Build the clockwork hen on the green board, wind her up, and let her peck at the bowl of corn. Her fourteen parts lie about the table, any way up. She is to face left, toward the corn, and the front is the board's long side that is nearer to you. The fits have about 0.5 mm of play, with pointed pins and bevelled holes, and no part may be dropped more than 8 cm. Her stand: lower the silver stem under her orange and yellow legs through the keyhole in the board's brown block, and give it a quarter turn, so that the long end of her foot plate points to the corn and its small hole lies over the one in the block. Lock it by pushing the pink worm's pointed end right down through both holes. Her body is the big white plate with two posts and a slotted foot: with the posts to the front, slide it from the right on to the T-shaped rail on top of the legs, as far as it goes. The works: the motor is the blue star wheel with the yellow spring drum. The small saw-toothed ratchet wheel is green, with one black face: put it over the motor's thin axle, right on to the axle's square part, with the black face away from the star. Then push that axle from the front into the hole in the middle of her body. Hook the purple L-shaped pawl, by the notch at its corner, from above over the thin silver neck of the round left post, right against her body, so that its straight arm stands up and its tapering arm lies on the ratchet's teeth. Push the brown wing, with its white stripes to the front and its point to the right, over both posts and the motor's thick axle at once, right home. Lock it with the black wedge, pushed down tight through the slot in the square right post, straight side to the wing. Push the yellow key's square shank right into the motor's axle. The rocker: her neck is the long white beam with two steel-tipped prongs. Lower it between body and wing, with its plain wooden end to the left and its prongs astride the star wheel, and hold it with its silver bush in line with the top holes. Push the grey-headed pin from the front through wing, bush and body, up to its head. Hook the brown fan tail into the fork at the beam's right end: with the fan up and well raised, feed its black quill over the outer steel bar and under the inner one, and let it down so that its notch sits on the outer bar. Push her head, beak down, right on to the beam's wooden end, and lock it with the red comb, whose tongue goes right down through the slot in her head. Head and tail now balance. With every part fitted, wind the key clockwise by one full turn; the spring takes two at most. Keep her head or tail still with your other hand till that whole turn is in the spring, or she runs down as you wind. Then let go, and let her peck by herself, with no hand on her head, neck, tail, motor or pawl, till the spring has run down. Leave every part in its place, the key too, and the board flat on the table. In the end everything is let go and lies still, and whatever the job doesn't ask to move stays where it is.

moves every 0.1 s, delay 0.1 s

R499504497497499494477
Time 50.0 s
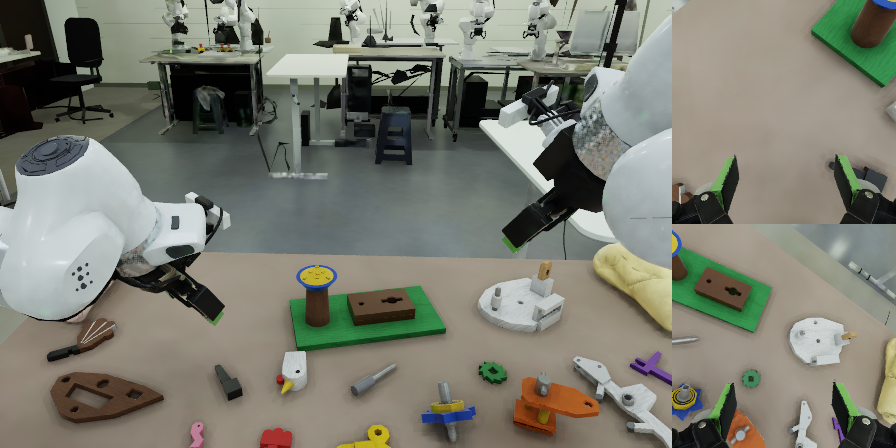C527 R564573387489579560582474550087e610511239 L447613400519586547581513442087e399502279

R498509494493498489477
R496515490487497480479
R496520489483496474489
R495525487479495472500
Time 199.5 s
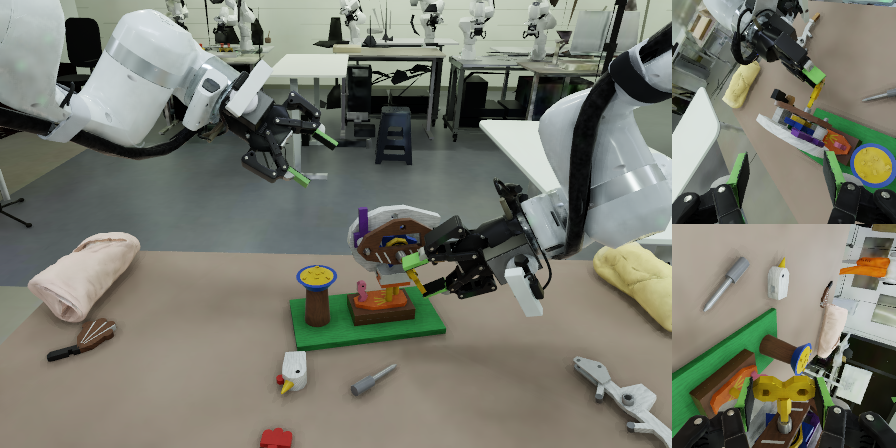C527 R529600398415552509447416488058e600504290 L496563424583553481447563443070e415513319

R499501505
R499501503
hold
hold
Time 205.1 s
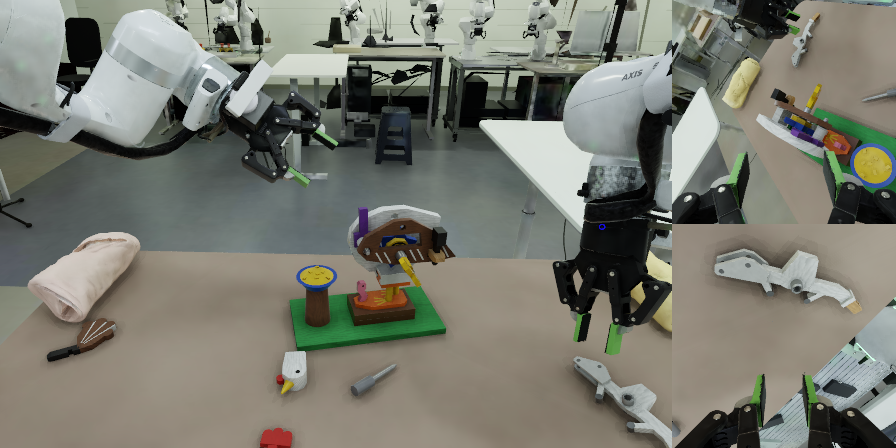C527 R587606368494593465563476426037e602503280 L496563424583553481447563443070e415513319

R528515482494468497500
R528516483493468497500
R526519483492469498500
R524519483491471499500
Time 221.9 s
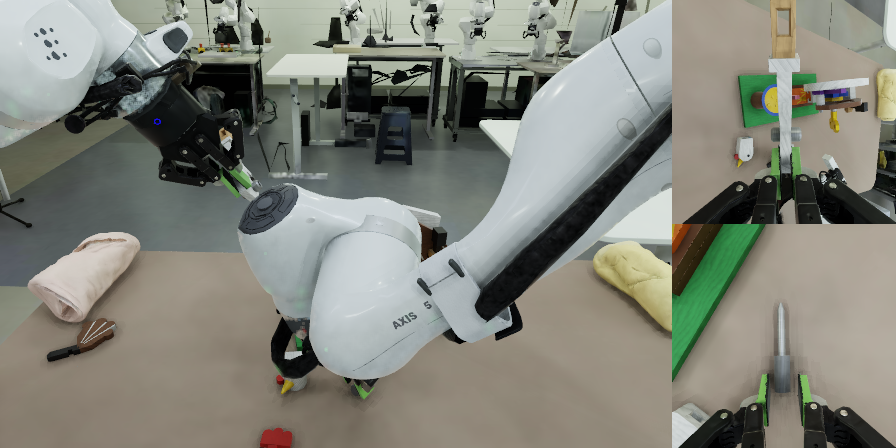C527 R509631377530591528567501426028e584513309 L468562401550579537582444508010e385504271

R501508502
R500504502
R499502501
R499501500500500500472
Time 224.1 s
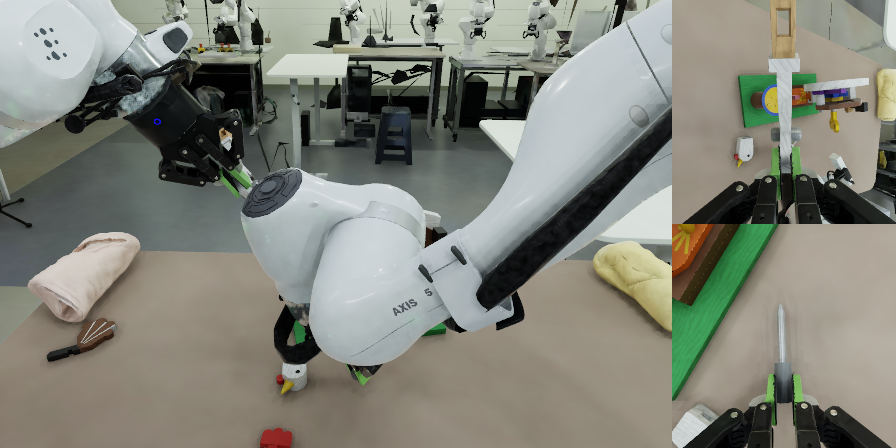C527 R510625378530591529567501426016e585512306 L468562401550579537582444508010e385504271

R501493499
R501499499
R500497499
R500497499
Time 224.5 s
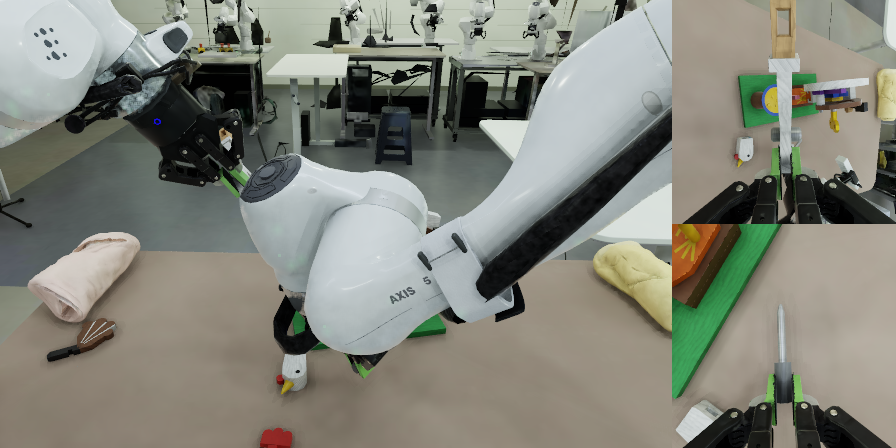C527 R510623378530591528567501426016e585511304 L468562401550579537582444508010e385504271

R500497499
R500497499
R501498499
hold
hold
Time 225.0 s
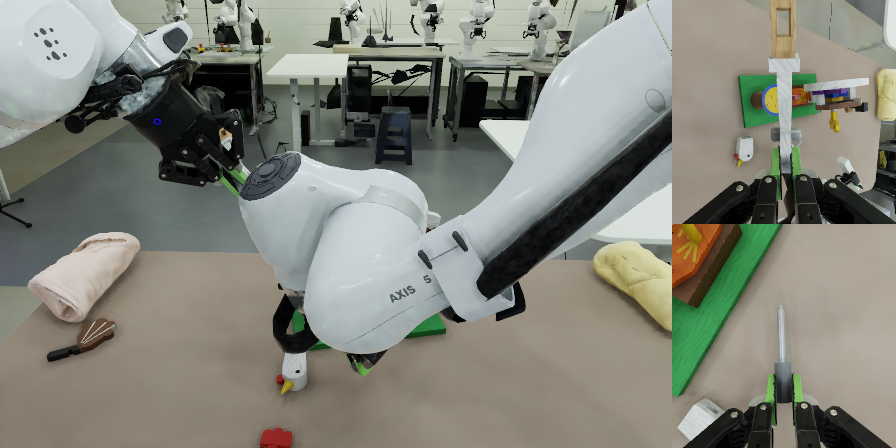C527 R510622378530591528567501426016e586511303 L468562401550579537582444508010e385504271

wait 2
R504492494500497502490 L508497503495495499490
R507485488500494504490 L516495506491490497490
R513476483501491506490 L532490513484483495490
R514475480501490506490 L541489516480477493490
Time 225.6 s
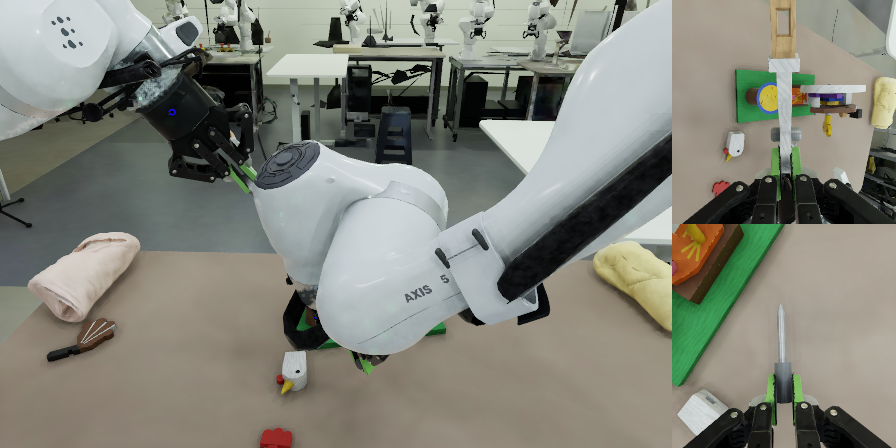C527 R512617375525592530571503430016e588508294 L472561402549580534578442523010e389503275

R515473481501489507490 L546489518478475494490
R515472482501487508490 L546491518478473495490
R519468484502483510490 L544494517478472496490
R521466485503480512490 L545495518478472497490
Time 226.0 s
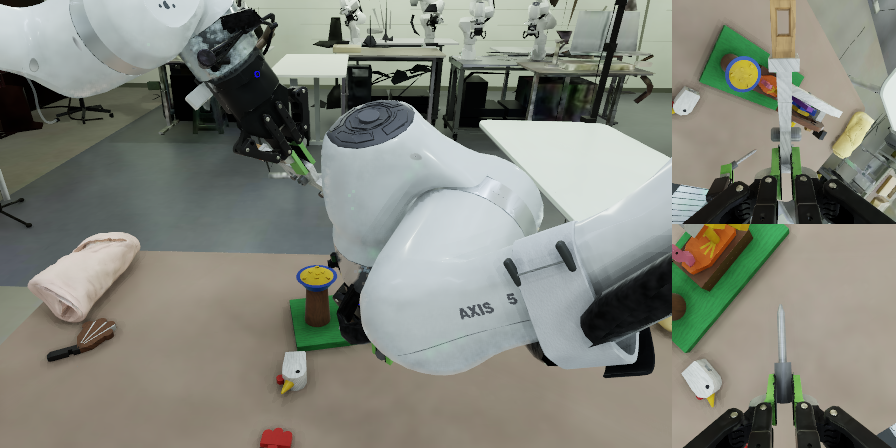C527 R518605368510593536582512445016e593504267 L491557409545586525555451568010e403503289

R522466495505477514490 L545499518479472497490
R522468503507475514490 L545500519480471498490
R519477518508476514490 L544504518480471499490
R515483524508477513490 L545504517480471500490
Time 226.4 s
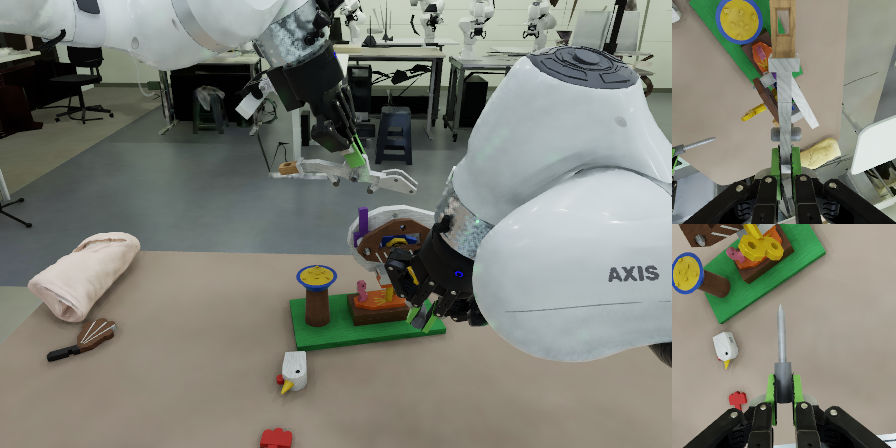C527 R527591367480588542592532477016e608507249 L511558416541590515517476596010e417508306

R510491532508480511490 L539508516483474501490
R508495536508483510490 L535510514486478502490
R503499536507487508490 L519514508493487501490
R500500535506489507490 L505517504498496501490
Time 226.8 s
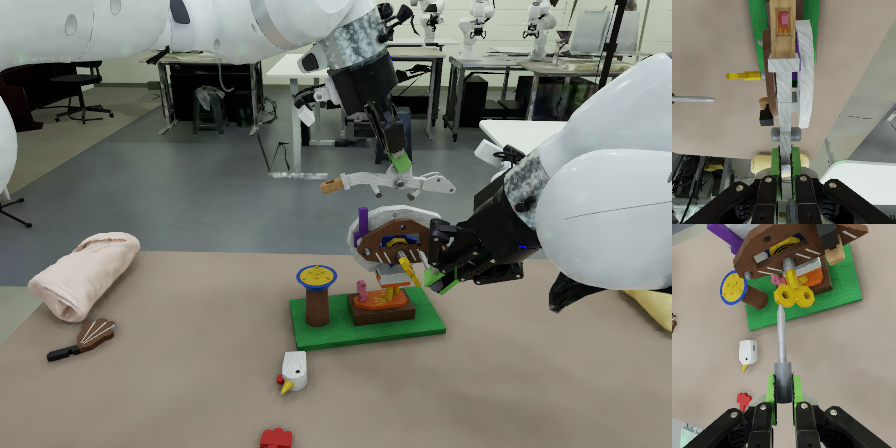C527 R532587380456578544588547507016e619506257 L526563422537593507483499599010e429518320

R496499529503494504490 L497511500
R495500523 L498502499
R495500511 L501497500
R497500503
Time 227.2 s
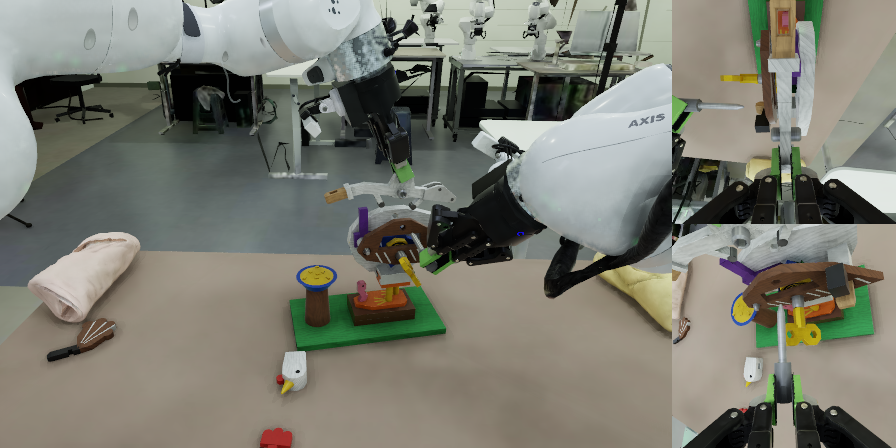C527 R532587391449574544585550515016e619504268 L527567423536593507481500598010e431519321

hold
hold
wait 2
L499505499
L499510499500499499490
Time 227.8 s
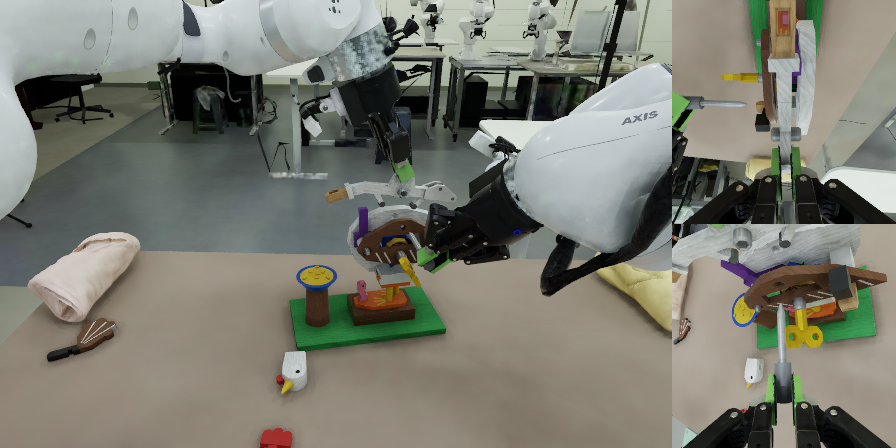C527 R531587391449574543585550515016e619504269 L527567422536593507481500598010e431519321

L499512500
L500511500
L500509500
L500509500
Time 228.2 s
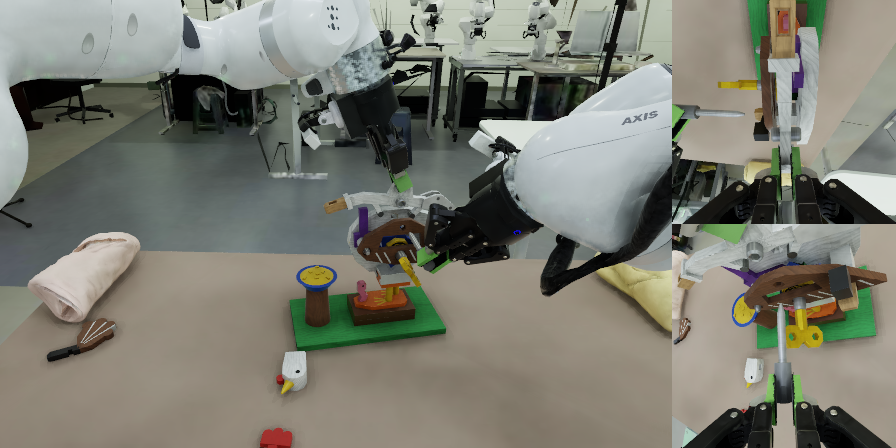C527 R531587391449574543585550515016e619504269 L526571422537593507480501598010e430519321

L500509500
L500510499
L501509499
L501508499
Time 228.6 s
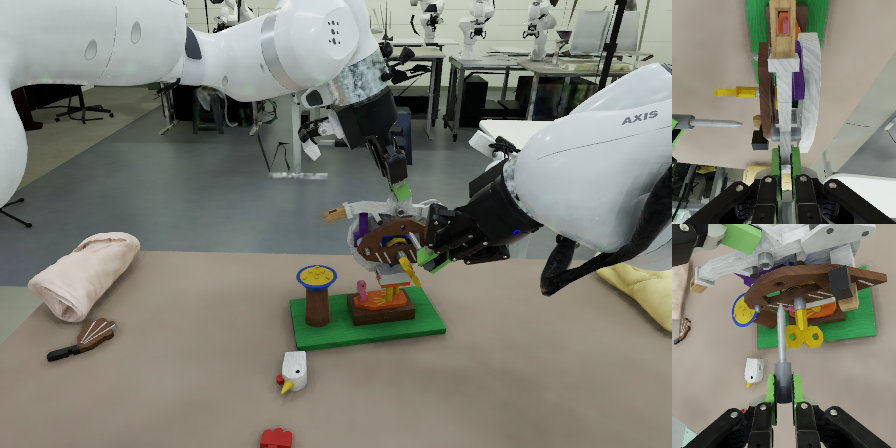C527 R531587391449574543585550515016e619504269 L526575422537593507480501598010e430519321

L500504500
hold
hold
hold
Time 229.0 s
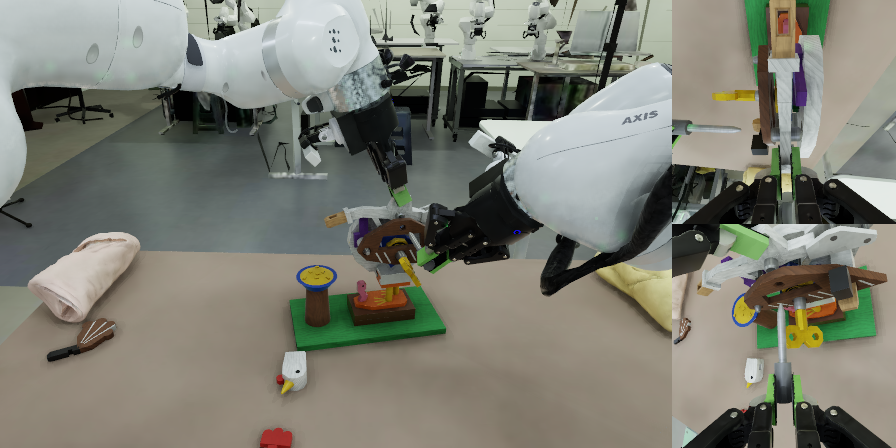C527 R531587391449574543585550515016e619504269 L527577422537593507480500598010e430518320

hold
hold
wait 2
L500503500
L500507500
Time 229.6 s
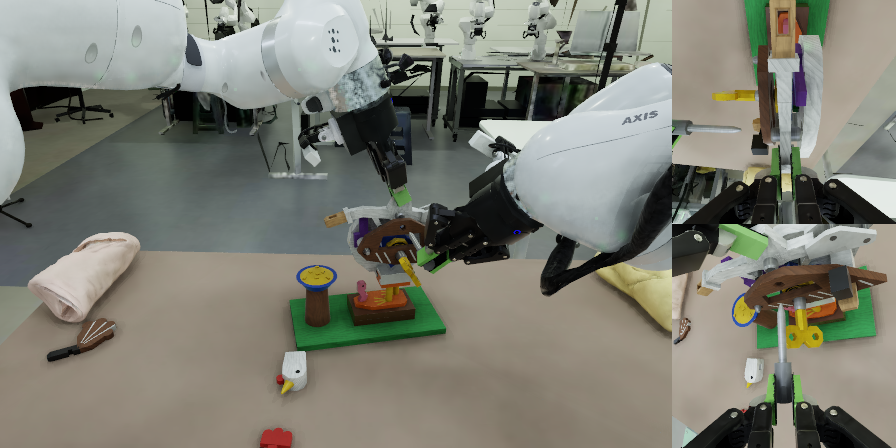C527 R531587391449574543585550515016e619504269 L526577422537593507480500598010e430518320

L500509500
L500508500
L500503500
hold
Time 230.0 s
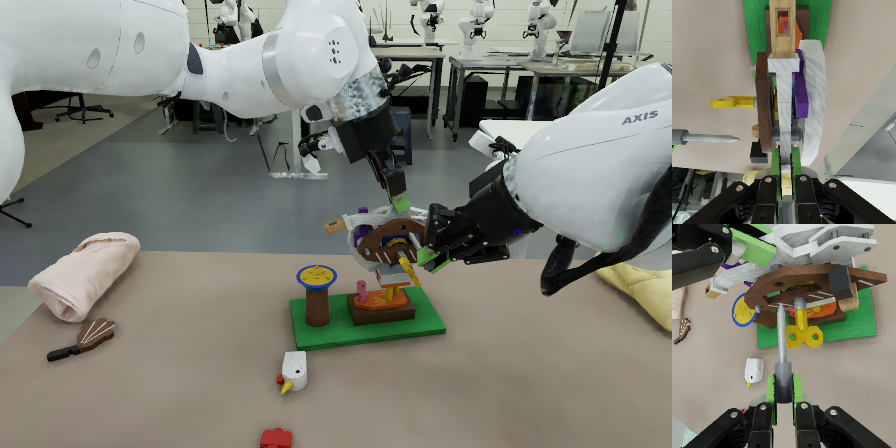C527 R531587391449574543585550515016e619504269 L526580422537593507480500598010e430518320

hold
hold
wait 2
R499500506499498500490
R498501512498497500490 L501500500499500500490
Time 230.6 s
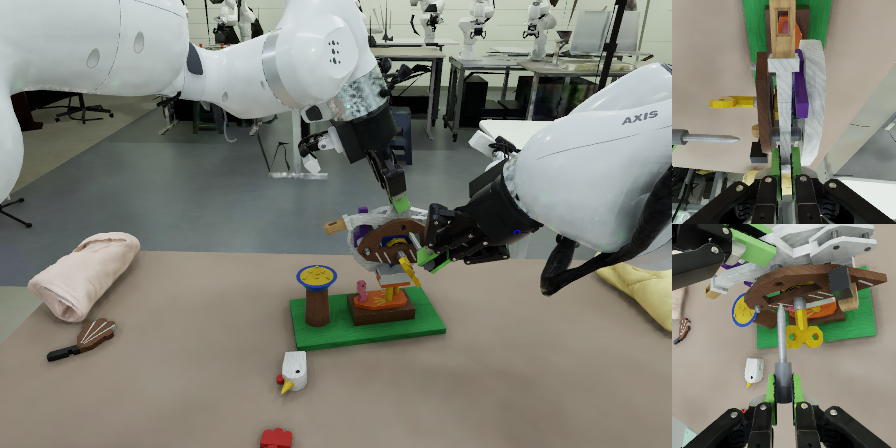C527 R531587391448574543585550515015e619504270 L526580422537593507480500598010e430518320

R497500516498497500490
R496501515498497500490
R496500511
R498500511
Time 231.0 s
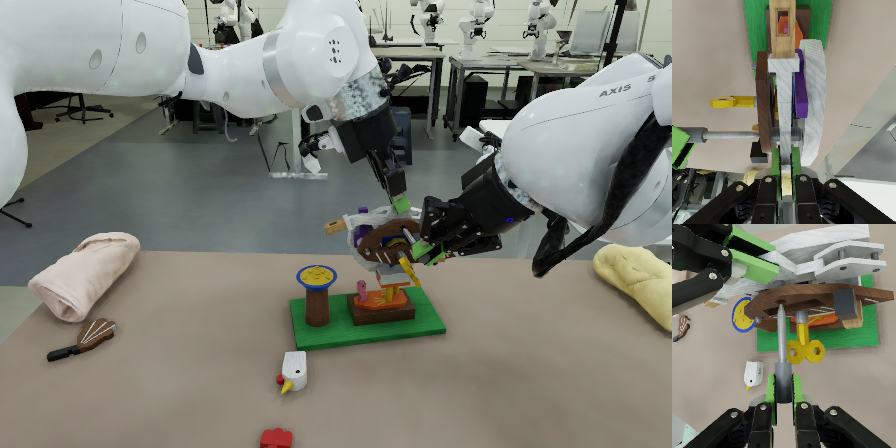C527 R530587397447576539585550517015e616503275 L527580422537593506480501598010e430519321

R497500510
R497500510
R497500511
R497500510
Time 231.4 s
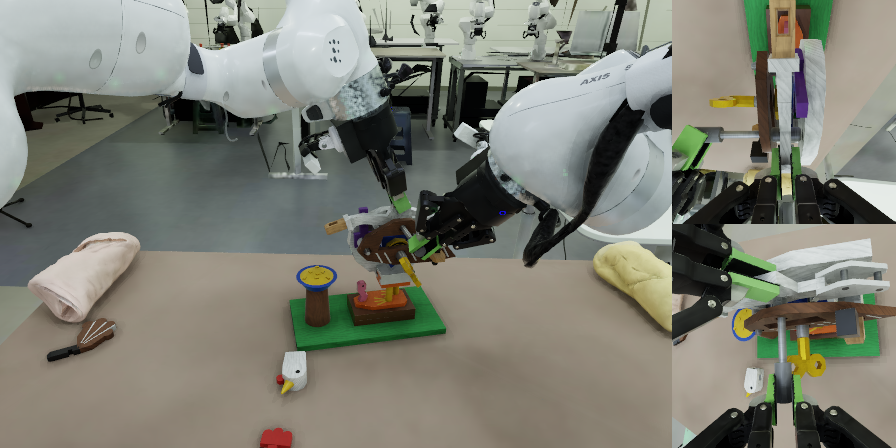C527 R529587401447576539585551517015e613503278 L527580422537593507480501598010e430519321

R498500510
R498500510
R499500506
R499500502
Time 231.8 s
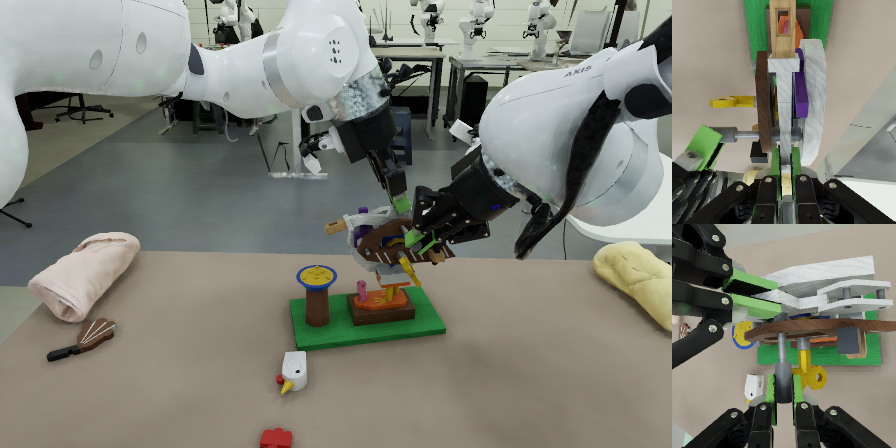C527 R529587405447576538585551517015e611503281 L527580422537593506480501598010e430519321

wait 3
R499500504501500499490
R498500509
R497500514
R497500515
